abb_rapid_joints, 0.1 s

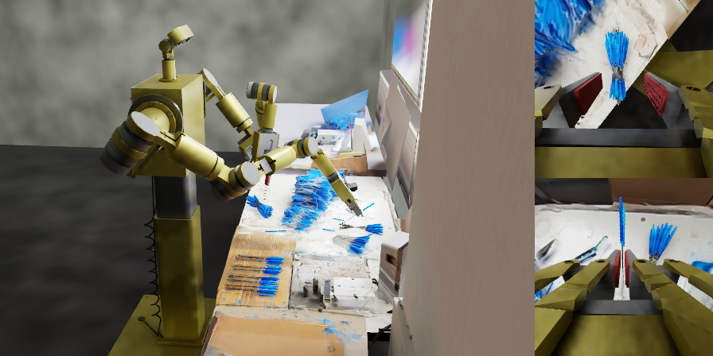R joints -41 113 -155 49 16 -59 -125, 658 64 62, 50 34 -80, 28 -93 -22, 6. L joints -128 -94 148 -122 -57 131 -45, 286 166 118, -13 -10 -99, -78 -60 16, 57. Camera 524 -1774 851, -10 93 -34, 99 11 0
T_ROB_R: MoveAbsJ [-41.1,112.9,-154.9,48.6,15.5,-58.6,-124.7], vmax, fine, tool0;
T_ROB_R: g_MoveTo 5.7;
T_ROB_L: MoveAbsJ [-128.3,-94.4,148.0,-122.0,-56.6,131.2,-44.8], vmax, fine, tool0;
T_ROB_L: g_MoveTo 56.9;

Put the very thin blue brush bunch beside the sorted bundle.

T_ROB_R: MoveAbsJ [-41.8,114.1,-153.2,45.9,14.6,-56.9,-125.8], vmax, fine, tool0;
T_ROB_R: g_MoveTo 2.7;
T_ROB_L: g_MoveTo 57.4;
